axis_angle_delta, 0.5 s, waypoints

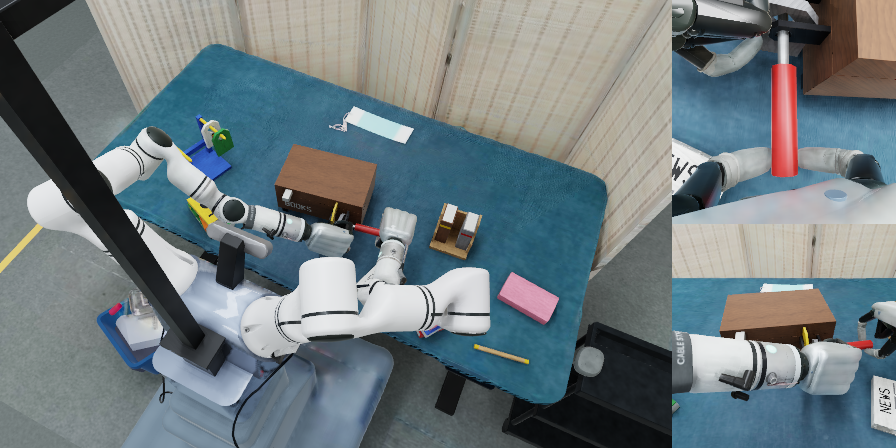R 392 -183 76, 13 42 -90, 97 14 20, 16, tips -1 97 117, -15 112 148, -15 87 76, -34 79 72, -51 80 66. L 360 -76 50, 61 11 -78, -8 -98 -21, 8, tips 0 96 115, 21 110 146, 21 87 84, 37 78 73, 54 80 67. Camera -237 -341 1155, 48 22 -85, 42 -91 1

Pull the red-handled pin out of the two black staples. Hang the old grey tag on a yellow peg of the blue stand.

right position: 0.2 -6.5 -0.8; rotation: -0.29 0.49 -0.82 7.3; gripper: 0.0; thumb: 0.0 0.0 0.0; index: 0.0 0.0 0.0
left position: -2.4 -0.3 0.0; rotation: 0.36 -0.83 -0.42 0.2; gripper: 0.0; thumb: 0.0 0.0 0.0; index: 0.0 0.0 0.0
